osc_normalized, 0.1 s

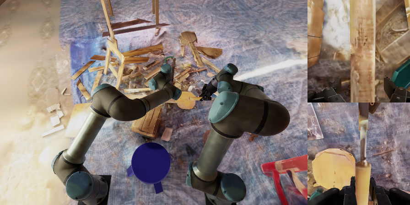R 587 -324 188, 1 34 -94, -100 1 0, 26. L 692 -75 67, 0 -2 -100, 100 -7 0, 75. Camera -97 -15 1152, 56 3 -83, 1 -100 -3

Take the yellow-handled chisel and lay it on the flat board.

[0.015, 0.165, -0.010, 0.000, 0.000, 0.000, 1.00, -0.028, 0.058, 0.116, -0.039, 0.004, 0.007, -0.69]
